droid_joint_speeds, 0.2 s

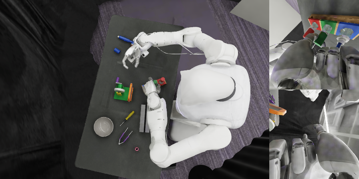R joints 35 -39 63 76 -57 41 18, 467 -141 240, -24 97 6, -93 -24 26, 44, tips -54 -63 200, -52 -116 198, -28 -72 101, -7 -73 95, 13 -82 86. L joints 85 -32 -24 107 -81 -10 -16, 299 -98 86, -24 -48 -85, 88 -47 2, 27, tips -47 72 195, -46 109 195, -26 75 101, -7 77 96, 12 80 85. Camera 393 244 1402, 3 -20 -98, -99 -14 0

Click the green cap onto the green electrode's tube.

[0.00, 0.00, 0.00, 0.00, 0.00, 0.00, 0.00, 0.52, 0.000, 0.000, 0.000, 0.000, 0.000, 0.000, 0.000, 0.000, 0.000, 0.000, 0.000, 0.000, 0.000, 0.000, 0.000, 0.00, 0.00, -0.01, -0.01, -0.01, 0.00, 0.01, 0.60, -0.011, -0.023, 0.009, -0.006, 0.019, 0.006, 0.000, 0.000, 0.000, 0.000, 0.000, 0.000, 0.000, 0.000, 0.000]
